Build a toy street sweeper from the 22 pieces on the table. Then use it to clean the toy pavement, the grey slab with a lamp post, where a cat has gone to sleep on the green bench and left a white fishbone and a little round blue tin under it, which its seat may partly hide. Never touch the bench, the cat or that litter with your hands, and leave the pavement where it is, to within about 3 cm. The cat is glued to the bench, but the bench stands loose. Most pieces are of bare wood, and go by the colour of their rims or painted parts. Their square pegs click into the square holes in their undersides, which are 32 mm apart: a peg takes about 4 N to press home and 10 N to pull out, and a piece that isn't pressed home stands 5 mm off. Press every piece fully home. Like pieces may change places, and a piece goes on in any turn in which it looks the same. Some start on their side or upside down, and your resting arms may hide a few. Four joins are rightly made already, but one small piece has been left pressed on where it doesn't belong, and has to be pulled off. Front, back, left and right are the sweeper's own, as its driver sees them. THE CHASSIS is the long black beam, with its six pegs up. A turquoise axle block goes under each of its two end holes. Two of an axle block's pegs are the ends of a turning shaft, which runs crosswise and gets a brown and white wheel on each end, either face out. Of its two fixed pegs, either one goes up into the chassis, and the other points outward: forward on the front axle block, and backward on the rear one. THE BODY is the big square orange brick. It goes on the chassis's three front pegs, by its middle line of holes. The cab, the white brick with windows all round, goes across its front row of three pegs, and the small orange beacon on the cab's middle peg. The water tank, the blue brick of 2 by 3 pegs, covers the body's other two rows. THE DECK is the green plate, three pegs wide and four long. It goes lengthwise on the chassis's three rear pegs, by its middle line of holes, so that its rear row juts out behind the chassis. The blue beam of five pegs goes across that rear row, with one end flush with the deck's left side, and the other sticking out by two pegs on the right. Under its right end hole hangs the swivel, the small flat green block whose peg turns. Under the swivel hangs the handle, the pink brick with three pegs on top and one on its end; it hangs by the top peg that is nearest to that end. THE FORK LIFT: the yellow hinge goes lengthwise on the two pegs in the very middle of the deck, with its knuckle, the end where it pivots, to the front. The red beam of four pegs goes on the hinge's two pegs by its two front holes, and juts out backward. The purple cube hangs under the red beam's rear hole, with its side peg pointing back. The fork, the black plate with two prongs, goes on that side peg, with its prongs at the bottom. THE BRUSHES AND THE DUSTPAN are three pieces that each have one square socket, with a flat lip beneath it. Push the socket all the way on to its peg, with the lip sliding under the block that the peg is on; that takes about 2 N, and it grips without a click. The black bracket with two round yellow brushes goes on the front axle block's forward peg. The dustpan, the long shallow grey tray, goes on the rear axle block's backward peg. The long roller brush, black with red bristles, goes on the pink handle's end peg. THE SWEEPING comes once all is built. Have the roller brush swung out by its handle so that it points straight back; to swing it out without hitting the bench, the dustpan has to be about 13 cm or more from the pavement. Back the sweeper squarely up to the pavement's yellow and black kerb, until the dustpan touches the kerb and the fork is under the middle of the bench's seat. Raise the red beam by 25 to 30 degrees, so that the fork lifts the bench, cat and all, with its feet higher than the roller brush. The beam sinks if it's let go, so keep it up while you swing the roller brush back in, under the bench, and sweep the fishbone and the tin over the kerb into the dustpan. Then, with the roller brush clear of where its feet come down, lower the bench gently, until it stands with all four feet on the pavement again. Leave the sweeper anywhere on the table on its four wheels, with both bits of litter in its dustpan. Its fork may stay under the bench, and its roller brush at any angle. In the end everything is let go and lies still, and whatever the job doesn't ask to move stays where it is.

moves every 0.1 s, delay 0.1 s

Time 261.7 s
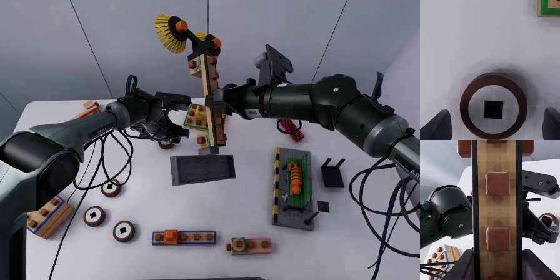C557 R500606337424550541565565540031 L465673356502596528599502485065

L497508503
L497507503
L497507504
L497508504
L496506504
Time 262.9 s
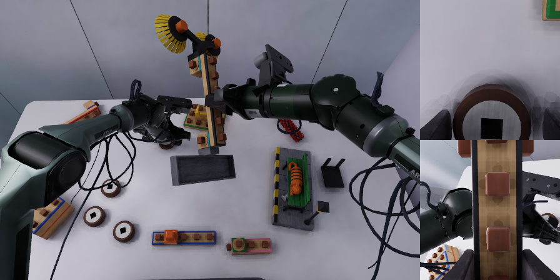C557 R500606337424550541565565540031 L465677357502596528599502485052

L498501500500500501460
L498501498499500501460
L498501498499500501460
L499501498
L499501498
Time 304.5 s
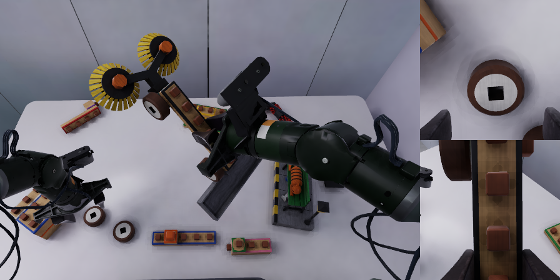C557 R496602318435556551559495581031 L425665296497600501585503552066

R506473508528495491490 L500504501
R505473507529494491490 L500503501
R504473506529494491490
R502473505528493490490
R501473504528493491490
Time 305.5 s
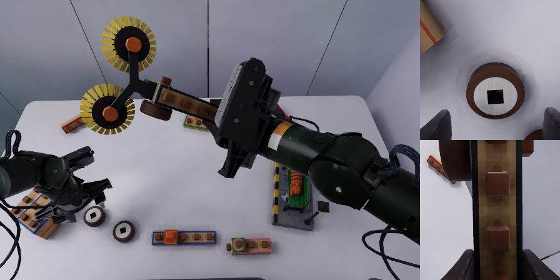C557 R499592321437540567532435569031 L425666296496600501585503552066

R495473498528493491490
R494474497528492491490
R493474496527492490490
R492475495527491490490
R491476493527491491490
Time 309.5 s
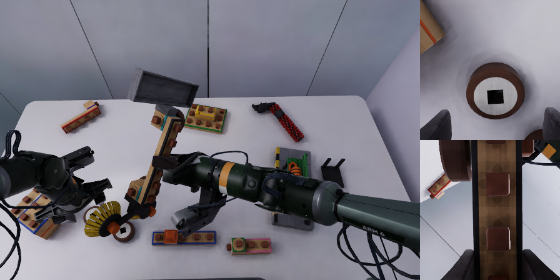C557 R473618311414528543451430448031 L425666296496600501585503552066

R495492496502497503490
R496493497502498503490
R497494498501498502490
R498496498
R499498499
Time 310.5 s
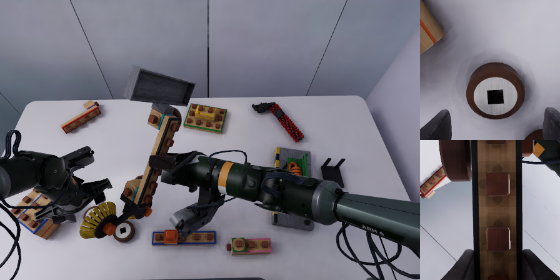C557 R472616310412525541454429446031 L425666296496600501585503552066

hold
hold
L500509500
L499516500
L499516501
L500515502
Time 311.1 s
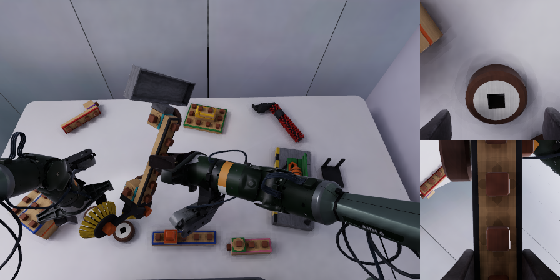C557 R472616310412525541454429446031 L425669295496600500585503552066

L500513502
L500512502
L500510501
L500508501
L500508501
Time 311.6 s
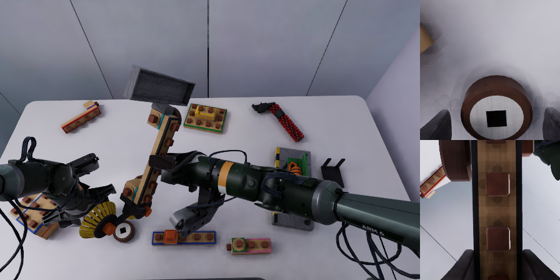C557 R472616310412525541454429446031 L425674296496600500585503552066

L500508501
L500509501
L500506501
L500503501
hold
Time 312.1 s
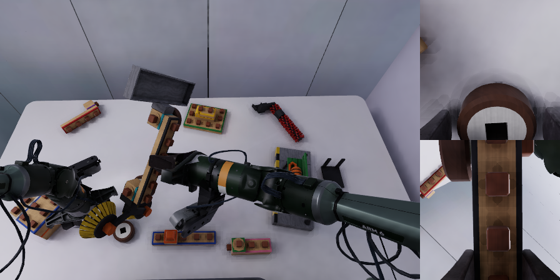C557 R472616310412525541454429446031 L425677296496600500585503552066

hold
hold
hold
hold
L500500500500500500460
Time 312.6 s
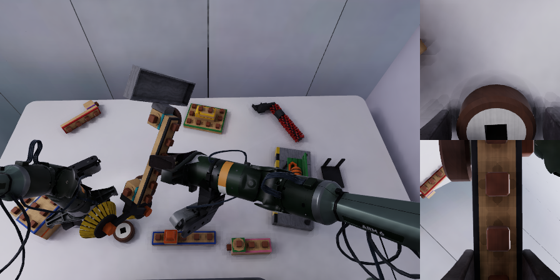C557 R472616310412525541454429446031 L425677296496600501585503552066

L500500500500500500460
L500500500500500500460
L500500500500500500460
L500500500500500500460
hold
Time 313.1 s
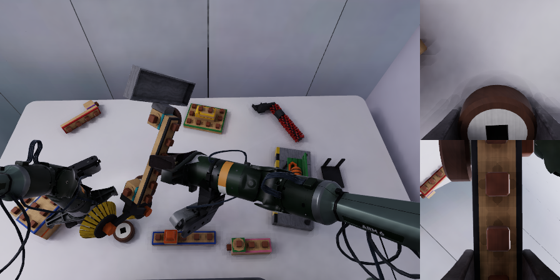C557 R472616310412525541454429446031 L425677296496600501585503552051

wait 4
L500489500
L500478500
L501464503501502500490
L502455506502504500490
L502464506502504499490
L505464506504507499490
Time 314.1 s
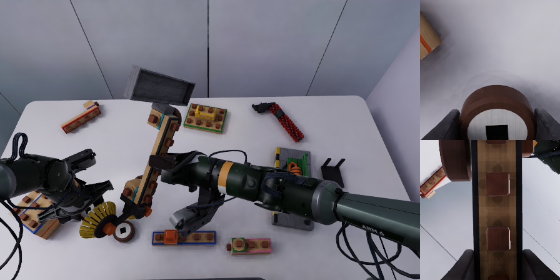C557 R472616310412525541454429446031 L424668297496600502586503551051

L508460507506510499490
L510454509507511499490
L512452508509513499490
L514452506510514499490
L514456504509514499490
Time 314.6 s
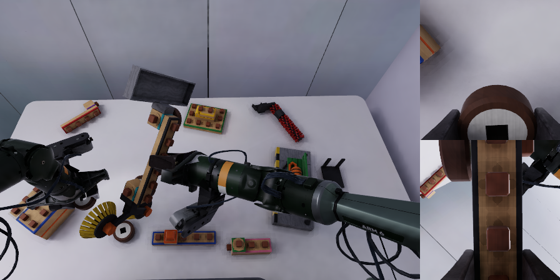C557 R472616310412525541454429446031 L426653300497599511591498541051

L515456503510515499490
L516455503512516499490
L513462502510514499490
L514461500511515499490
L517459498512517499490
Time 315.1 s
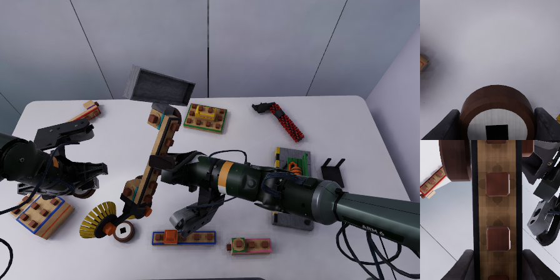C557 R472616310412525541454429446031 L431639301502597524597493523051

L514467498510513499490
L515467496511514499490
L516464494512516498490
L520460492514520498490
L521460491515521498490
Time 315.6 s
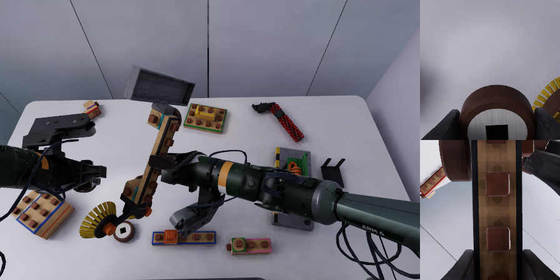C557 R472616310412525541454429446031 L436627300509593536599490503051

L523465488514521497490
L523468486514522497490
R502508500496500501490 L524474485513522497490
R504516501491500503490 L525478484512523497490
R506520501488500504490 L527487483510522497490
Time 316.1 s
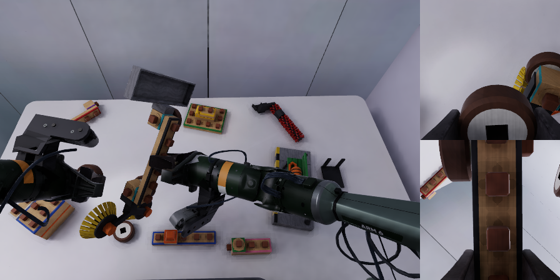C557 R472617311412526541454428447031 L444617297522586547596490473051

R506520499488500504490 L525494482508521497490
R505516498490500503490 L521498485506517497490
R503509497494500502490 L517501489504512497490
R502504498497500502490 L514502492503509497490
R502502498 L512502494502507497490
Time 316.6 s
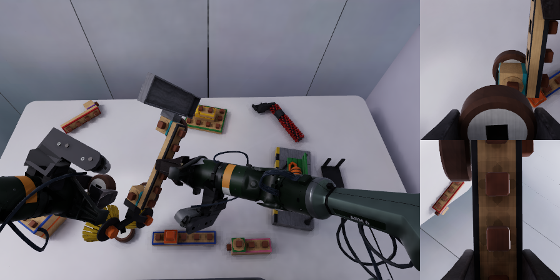C557 R474623311412528539456421457031 L450618292533582547587493451051

R502502498 L511501494502506497490
R502502498 L510500495502506497490
R501502498 L510501495502505497490
R501501499 L510501495501505497490
L509499496501504497490
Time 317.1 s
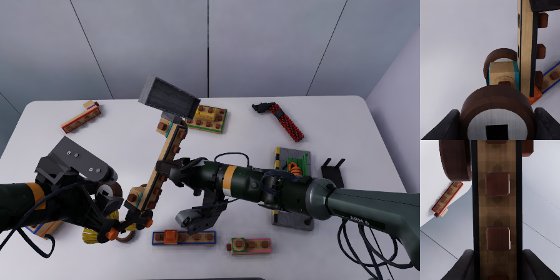C557 R474624310412527538457420457031 L453621291535582545584493446051

L508497497501503497490
L507495498501503498490
L506495498501502498490
L505495498501502498490
L505495498501502498490
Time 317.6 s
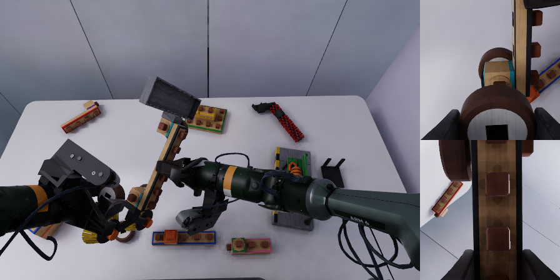C557 R474624310412527538457420458031 L454622290537582544583493445051

L504495499
L503496500
L502496500
L501496501
L501497501
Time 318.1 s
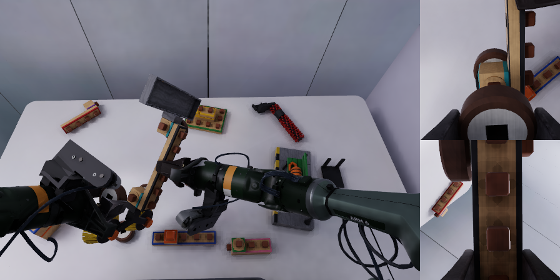C557 R474624310412527538457420458031 L455622290538581544582492444051

L500497500
hold
hold
hold
hold
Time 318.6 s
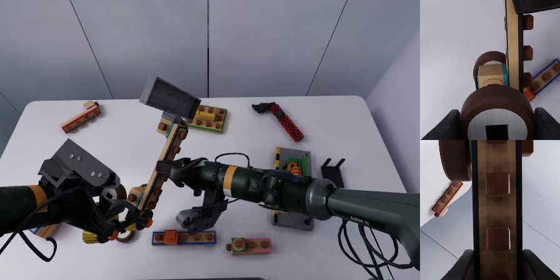C557 R474624310412527538457420458031 L455621290539581544582492443051

hold
L501503501
L501506502
L502509503501500499490
L502512503
L501514502
L500512502
L500513502
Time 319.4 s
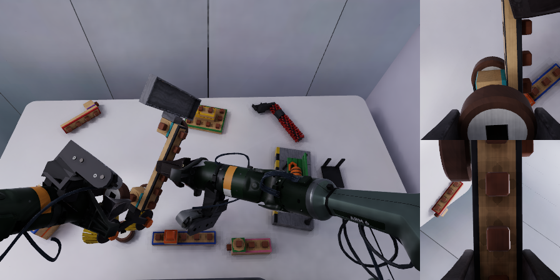C557 R474624310412527538457420458031 L456622291541579546582491443051

L500515503
L501516503
L501516503
L500517503
L499515502
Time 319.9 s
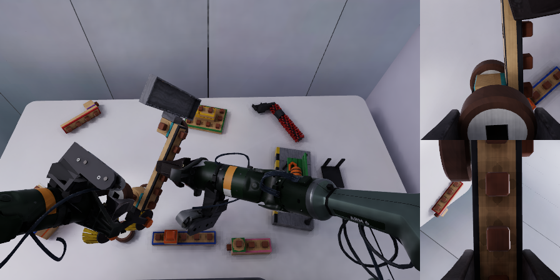C557 R474624310412527538457420458031 L457624292542578547581491442051

L499515502
L500516502
L500517502
L499515501
L498512501
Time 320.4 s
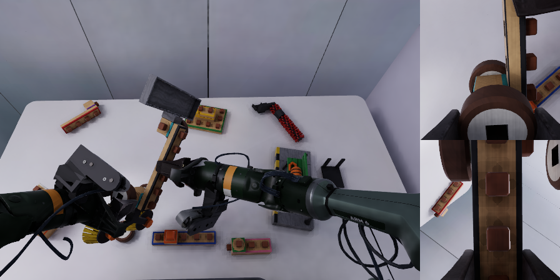C557 R474624310412527538457420458031 L458627293542578547581491442051

L498510501
L498509500
L497509500
L497509500
L498507500
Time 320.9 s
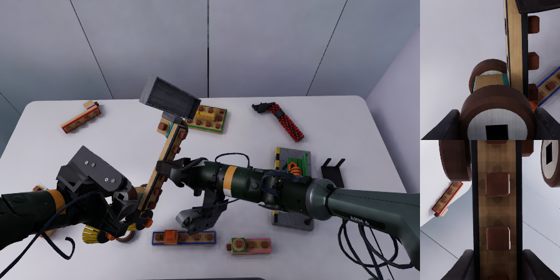C557 R474624310412527538457420458031 L458628293541578546581491443051

L499504500
L500502500
hold
hold
hold
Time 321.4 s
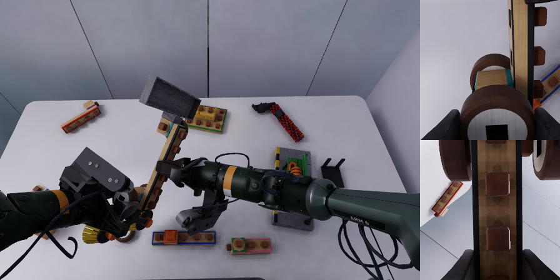C557 R474624310412527538457420458031 L457630293540580545582491443051

L500501501
L501503502500499499490
L501504502
L501503501
L501502501
L501502501
L502502501
